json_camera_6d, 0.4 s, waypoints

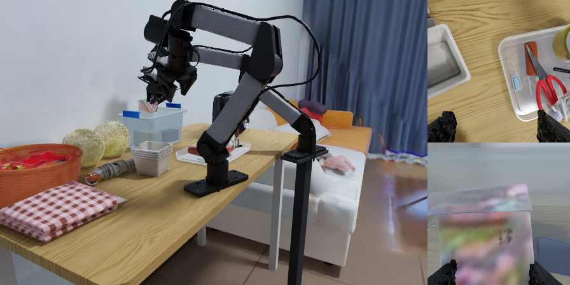R -246 -157 1213, -56 70 45, 48 -17 86, 40. L -115 -145 930, -13 73 67, 67 -43 60, 57. Camera 349, 0 -96 -26
{"right": {"position": [-0.246, -0.157, 1.213], "rotation": [-0.677, -0.697, 0.236, 0.479, -0.174, 0.860], "gripper": 0.040}, "left": {"position": [-0.115, -0.145, 0.930], "rotation": [-0.729, -0.525, 0.439, 0.673, -0.429, 0.603], "gripper": 0.057}}

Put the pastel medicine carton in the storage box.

{"right": {"position": [-0.261, -0.162, 1.217], "rotation": [-0.629, -0.748, 0.212, 0.492, -0.172, 0.854], "gripper": 0.038}, "left": {"position": [-0.115, -0.145, 0.930], "rotation": [-0.729, -0.525, 0.439, 0.673, -0.429, 0.603], "gripper": 0.057}}
